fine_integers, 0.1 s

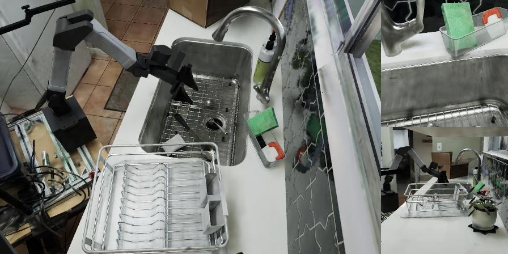R 460 -274 313, 57 -73 -36, -80 -59 -7, 67. Camera 36 -862 1093, 34 48 -81, 82 -57 0
46031,-27437,31302,20049,-10662,14209,6692

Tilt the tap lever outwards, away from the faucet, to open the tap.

46406,-29874,33459,19928,-8155,16072,6616
